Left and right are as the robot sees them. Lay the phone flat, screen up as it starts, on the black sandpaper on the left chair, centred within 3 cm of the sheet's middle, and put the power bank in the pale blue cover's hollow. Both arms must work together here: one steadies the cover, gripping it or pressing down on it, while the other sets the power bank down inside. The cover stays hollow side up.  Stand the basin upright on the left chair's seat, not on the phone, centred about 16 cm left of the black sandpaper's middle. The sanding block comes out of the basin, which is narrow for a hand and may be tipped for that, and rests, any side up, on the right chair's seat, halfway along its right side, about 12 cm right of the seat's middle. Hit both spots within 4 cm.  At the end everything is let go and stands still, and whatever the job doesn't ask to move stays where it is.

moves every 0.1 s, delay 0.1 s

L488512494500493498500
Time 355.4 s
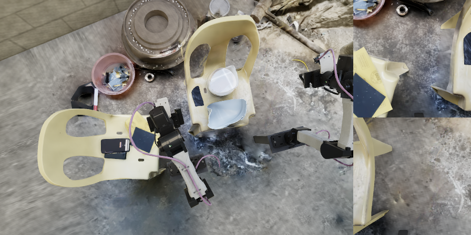C585 R645752319489589544596498527090 L483750274488588547597499526090

L476525487499487496500
L459544477499477493500
L449552473501472492500
L444555473502468492500
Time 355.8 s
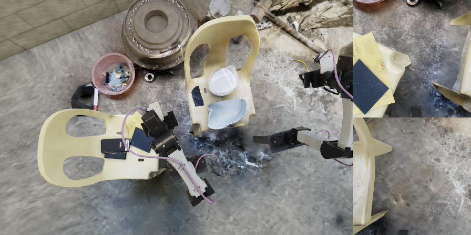C585 R645752319489589544596498527090 L472763266485591539588495546090

L442554476504468493500
L440553478504468493500
L438556478504467493500
L437558478503467492500
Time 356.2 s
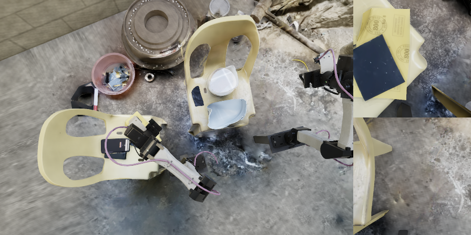C585 R645752319489589544596498527090 L454783255480593531565489575090

L437559477503466493500
L436559476503466493500
L436559474502465494500
L435559472501465494500
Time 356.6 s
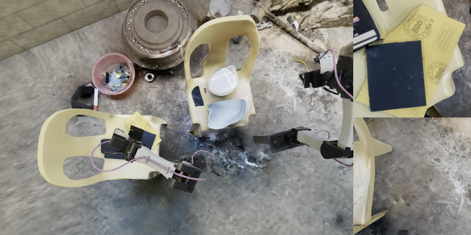C585 R645752319489589544596498527090 L435804245481595523532484593090

L434558471501464494500
L442543477501470497500
L454529483500476500500
L474512491500485501500
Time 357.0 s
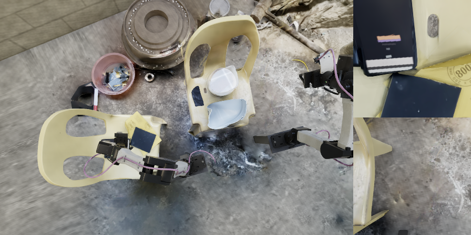C585 R645752319489589544596498527090 L419822237483597517500483599090

L486503496500492501500
L494500497500495500500
L497501496499497499500
L498501496
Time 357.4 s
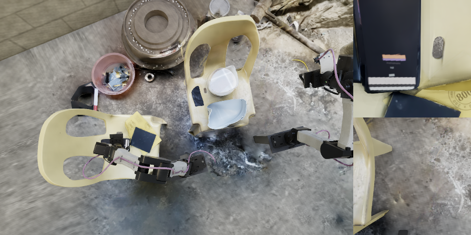C585 R645752319489589544596498527090 L416823237480596517495482598090

L499501496
L501502496
L503503496
L503503498
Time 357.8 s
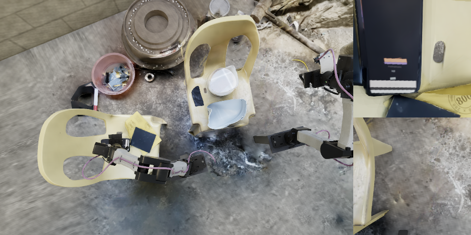C585 R645752319489589544596498527090 L415823237479596516494482598090

L502501499
hold
hold
hold
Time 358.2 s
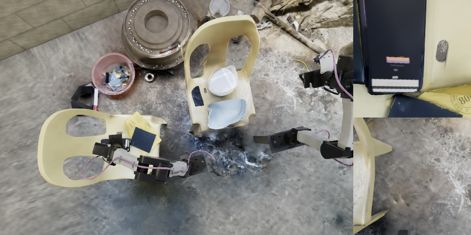C585 R645752319489589544596498527090 L415823236480597515493483598090

hold
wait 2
L505510499501500503500
L511521498502499505500
L520538496503499509500
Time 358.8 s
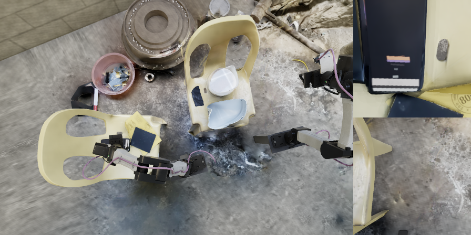C585 R645752319489589544596498527090 L417826236480597515493483598090

L521544495505498513500
L511538497506498517500
L498530500507498520500
L485521504506499519500
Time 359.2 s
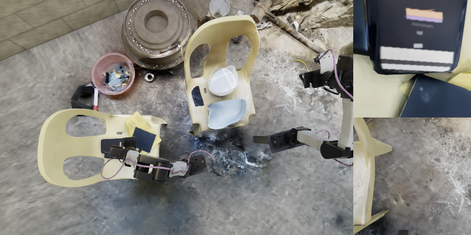C585 R645752319489589544596498527090 L430842232477596516492482598090

L484518505505499515500
L484514506504500511500
L487512505503500508500
L492508504502500506500
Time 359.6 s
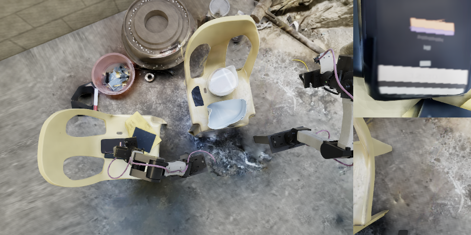C585 R645752319489589544596498527090 L427849233468593518493479597090

L496503503502500504500
L500500500500500500500
hold
hold
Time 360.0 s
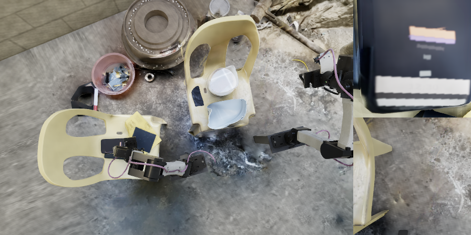C585 R645752319489589544596498527090 L426850233468593518493479597090

hold
hold
L500499502
L498498503
L496497505
